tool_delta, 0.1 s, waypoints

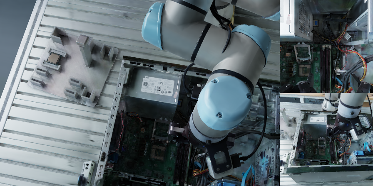R 132 770 174, 0 100 0, 98 0 -19, 74. Camera 896, 0 93 37, 100 0 0

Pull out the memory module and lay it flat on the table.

R500500520500500500457
